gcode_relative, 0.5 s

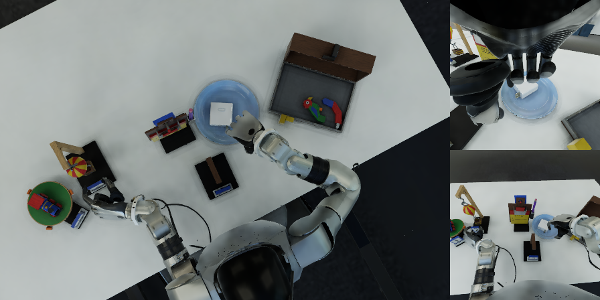R 264 -105 102, -18 13 -97, -93 -35 12, 40, tips -8 -64 138, -8 -118 135, 5 -76 88, 19 -80 86, 30 -85 75. L 311 285 54, 94 9 -33, -6 99 10, 41, tips -4 70 136, -6 125 135, 7 79 84, 22 81 85, 36 82 77. Camera 183 -22 1339, 6 -3 -100, -40 -92 0

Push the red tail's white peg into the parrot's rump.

T1 G91 G1 X0.2 Y-56.2 Z16.3 A0.4 B-1.7 C-13.7 S38.2
T2 G91 G1 X0.0 Y-0.6 Z-0.2 A-0.2 B0.3 C-0.1 S54.4
T2 M100 (thumb) -1.5 -4.0 0.8
T2 M100 (index) -1.3 5.4 -0.2
